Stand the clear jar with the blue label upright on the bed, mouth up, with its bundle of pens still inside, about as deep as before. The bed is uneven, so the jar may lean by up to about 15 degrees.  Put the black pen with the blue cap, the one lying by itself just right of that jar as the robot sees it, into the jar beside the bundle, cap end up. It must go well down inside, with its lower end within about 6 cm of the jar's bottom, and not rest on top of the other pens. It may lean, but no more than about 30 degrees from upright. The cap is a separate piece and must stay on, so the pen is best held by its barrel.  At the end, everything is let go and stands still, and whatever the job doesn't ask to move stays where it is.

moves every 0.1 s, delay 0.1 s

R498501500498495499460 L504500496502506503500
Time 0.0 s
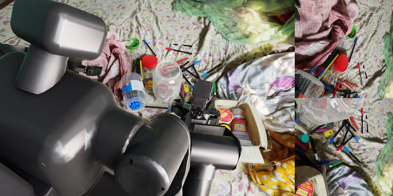C554 R545673365524560576595501469082e515660250 L448673416548559565581499441083e372660322

R497501501497490497460 L508500492503512507500
R498501501495485495460e550480490 L514500487505520511500
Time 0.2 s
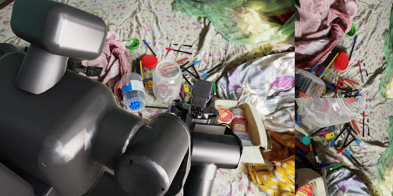C554 R544673366520561577597500475073e519658249 L449673415550560563577502437083e369659325

R496502501494481494460e563470489 L519498485508526513500e450467556
R500503501493480493468 L519499484509528515500e451458565
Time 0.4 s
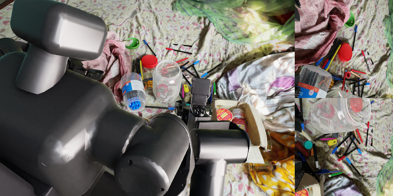C554 R542673366512563576599496487043e529654247 L453673412555561557566510426083e362655333

R496504501493480494478 L516502483508527516500
R496502502493479494488e557453499 L518500483507527515500
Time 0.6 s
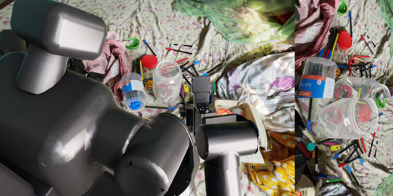C554 R542674366504567574600491503024e541647246 L456673409558564550548522415083e353647346

R496503501493479494500e555447503 L518499484508527515500e490453567
R497504501493480493500 L517500486509527514500e498450566
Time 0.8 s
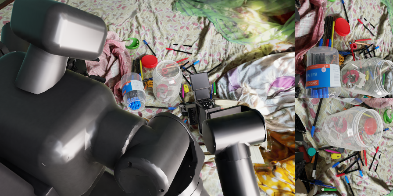C554 R540674366495570571597488519017e553638247 L460673405560568541528530409083e350639359

R495504501493479494500 L516501486509527515500
R494503501493479494500 L517502485508527515500
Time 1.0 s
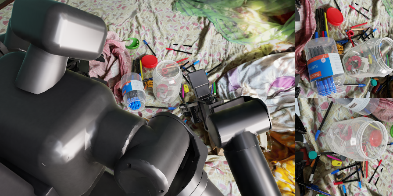C554 R539675366488574566593485534017e562628249 L463673401560573533507537407083e350629372

R496504501493480494500 L519500485509527514500
R495503501494479494500 L517502486509527514500
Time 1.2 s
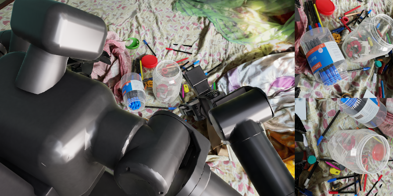C554 R537676367481578560586483549017e568619252 L467674398558577525485541410083e355624381

R496503501494479494500 L517504484509528515500
R495503500493479494500 L518505486509527515500
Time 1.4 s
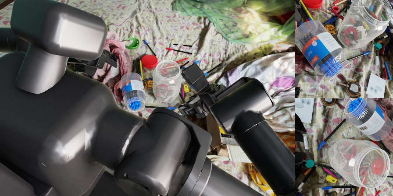C554 R536676367475581553576482563017e572613257 L470675394554582518463543418083e361619389

R494503502493480494500 L518507486509527514500
R493502503494480495500 L517509487509527514500
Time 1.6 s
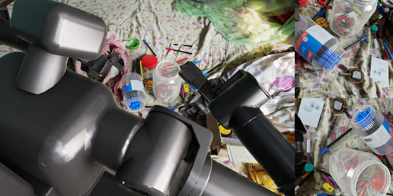C554 R536677366472585544564483574017e574612261 L474676391549586513443543430083e369614396

R491503502494479495500 L515511487509527515500
R493503502493479494500 L516512487509527515500
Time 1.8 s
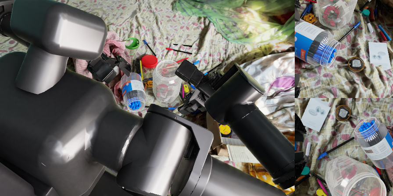C554 R534677367470588536552484584017e574614266 L478678387542590509426540445083e377608402

R492503502493479495500 L516512487508527515500
R495502503495483496500 L513510490507521512500
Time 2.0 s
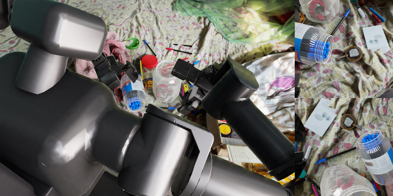C554 R532678367469591526537487592017e575615271 L481681384533594506413533463083e387602406

R497502502496488497500 L511507494506516509500
R498501502498494498500 L506504497503509505500
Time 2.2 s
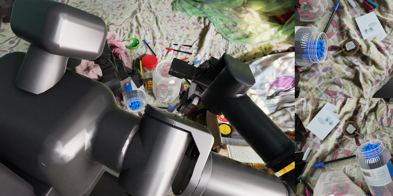C554 R531678367469593519526489596017e575617275 L484682381527596506407528477083e395598407

L502501501
hold
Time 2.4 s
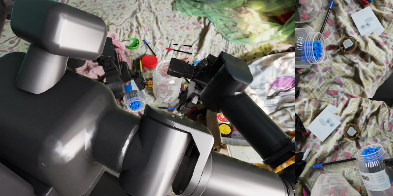C554 R531678367469594517522490597017e575617276 L485683381525597507405526483083e398596408

hold
hold
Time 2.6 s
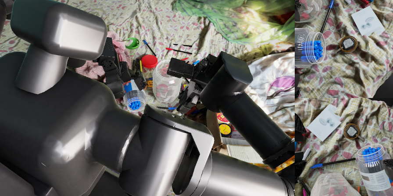C554 R531678367469594517522490597017e575617276 L485683381525597507405526483083e398596408

L502512502499499500500
L505523503498498499500
L507534502
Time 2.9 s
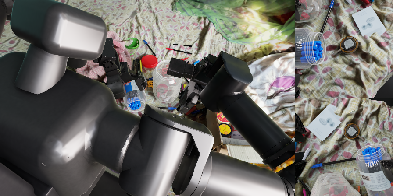C554 R531678367469594517522490597017e575617277 L486686382525597507405526482083e399598408

L509540501
L508536500
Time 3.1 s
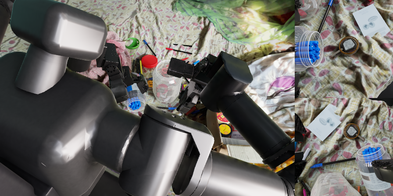C554 R531678367469594517522490597017e575617277 L488693383526596506406527481083e400602407

L505529500
L505522500
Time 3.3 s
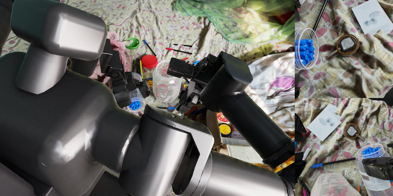C554 R531678367469594517522490597017e575617277 L489699383526597506405526481083e403605407

L504519500
L503513499
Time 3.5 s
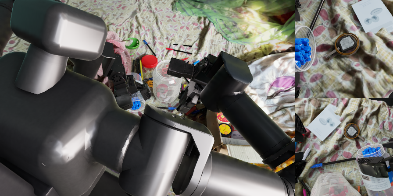C554 R531678367469594517522490597017e575617277 L490704383525597506405526481083e404607407

L502509500
L502505500500500500460
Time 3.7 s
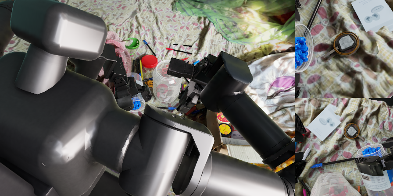C554 R531678367469594517522490597017e575617277 L490706383525597506405526481083e405609406

L501502500500499500460
L501501499500500500460
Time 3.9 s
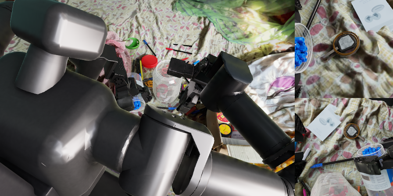C554 R531678367469594517522490597017e575617277 L491707383525597506405526480076e405609406

L500501499499500500460
L500501499499500500460
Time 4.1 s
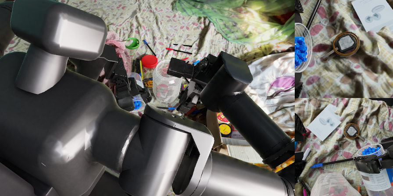C554 R531678367469594517522490597017e575617277 L491707383525597506405526480073e405609406

L500501499500500500460
hold
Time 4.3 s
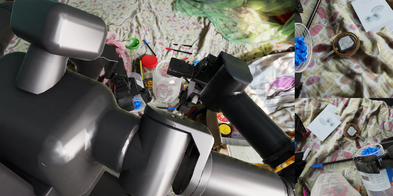C554 R531678367469594517522490597017e575617277 L491707383525597506405526480073e405609406

hold
hold
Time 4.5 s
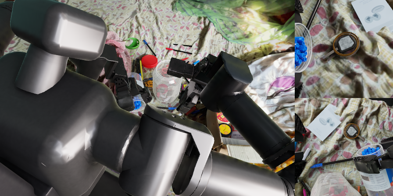C554 R531678367469594517522490597017e575617277 L491707383525597506405526480073e405609406

hold
L499489500496500499490
L499477500492500498490
L502464505485499495490
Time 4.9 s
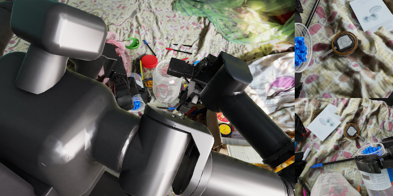C554 R531678367469594517522490597017e575617277 L490705382525597501405525480073e403608406

L504458508479499493490
L504460515478497491490
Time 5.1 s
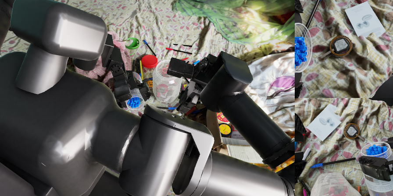C554 R531678367469594517522490597017e575617277 L490698381528595488406525477073e395606406

L504464515479496490490
L502471513479495489490
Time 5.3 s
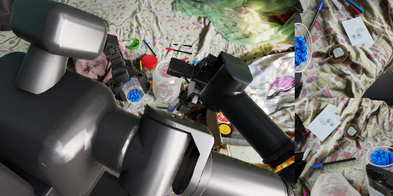C554 R531678367469594517522490597017e575617277 L491690383535590473408527471073e388605405

L502473514479494488490
L501477516479492488490
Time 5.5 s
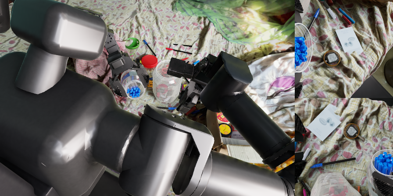C554 R531678367469594517522490597017e575617277 L491684385542582461411529464073e382606404

L501479516480492488490
L500482515481491489490
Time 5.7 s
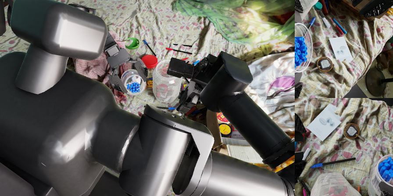C554 R531678367469594517522490597017e575617277 L491680387551571451416530455073e379609402

L500484516481489489490
L500487517481488489490
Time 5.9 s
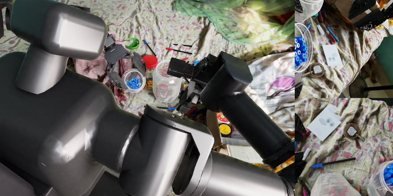C554 R531678367469594517522490597017e575617277 L492676390560559446422529445073e376612400

L500490518481487489490
L500493517482486490490
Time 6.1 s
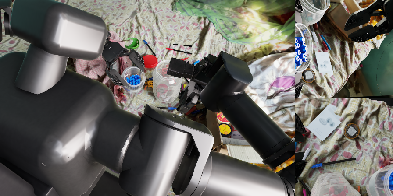C554 R531678367469594517522490597017e575617277 L492673393569546444429527435073e374615399

L500495517483485491490
L500497518483484492490
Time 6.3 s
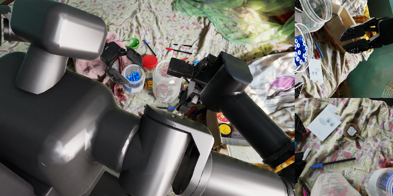C554 R531678367469594517522490597017e575617277 L492672396577534446438522425073e373618397

L499499518482483492490
L499502518483483493490
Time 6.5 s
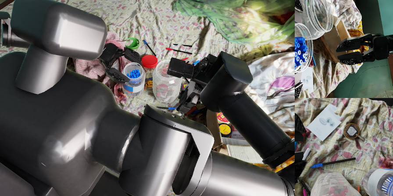C554 R531678367469594517522490597017e575617277 L492672399585523452448515416073e371621395

L498504517483482495490
L499503515485484496490
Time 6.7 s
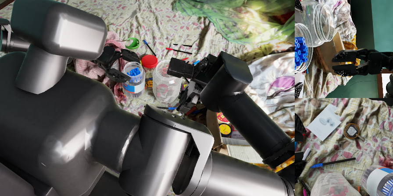C554 R531678367469594517522490597017e575617277 L492673403591513461460506409073e370624392

L499503512488487497490
L500504506494493498490
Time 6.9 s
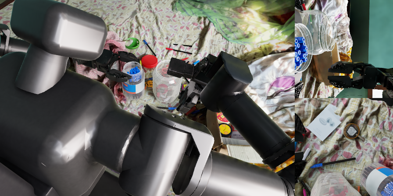C554 R531678367469594517522490597017e575617277 L492674406595508470470497405073e368626390

L499505502
L500504502
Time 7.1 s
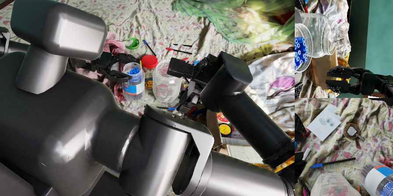C554 R531678367469594517522490597017e575617277 L492675406596506473474494404073e368628389

L500504502
hold
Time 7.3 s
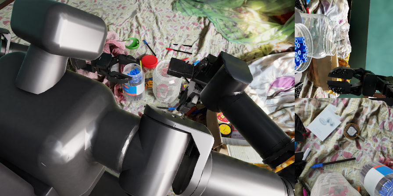C554 R531678367469594517522490597017e575617277 L492677406596506474474494404073e369629389

L500499502
L500499502
